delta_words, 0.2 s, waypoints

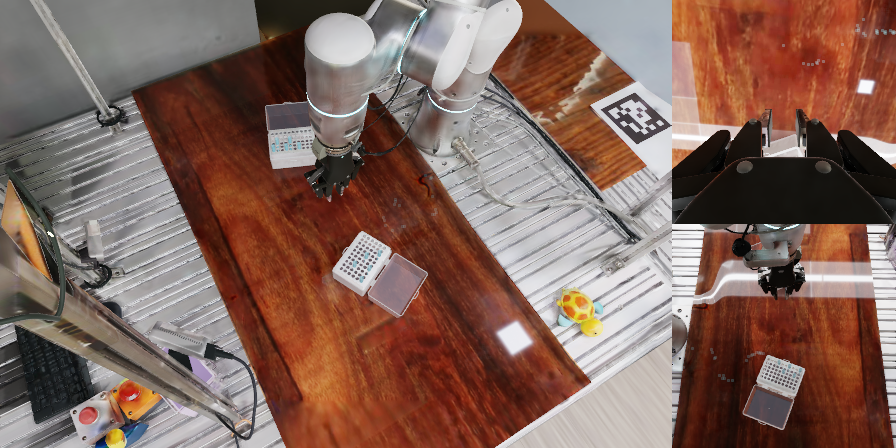R 15 879 522, 0 100 0, 83 0 55, 23. Camera 1001, 2 89 45, 100 -2 0

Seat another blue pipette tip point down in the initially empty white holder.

R right 36 near 60 ccw 9 close 1
